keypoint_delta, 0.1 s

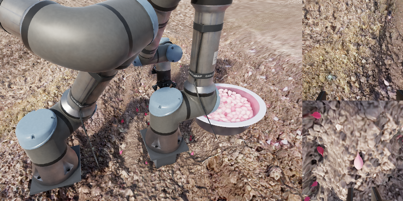R 77 649 855, 8 97 -24, 96 -1 29, 27. L -516 221 754, -14 88 45, 95 -1 31, 88. Camera 753, 0 61 79, 100 0 0

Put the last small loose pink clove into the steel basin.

R498505500506501501497500498
